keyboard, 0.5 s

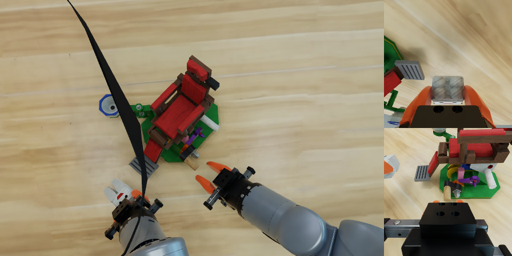R 25 667 117, -59 64 50, 65 1 76, 28. L -125 661 57, -33 83 44, -66 13 -74, 40. Camera 756, 0 95 30, 100 0 0

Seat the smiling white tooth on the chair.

L> d3 r27 w6 i3 q4 l7 x16
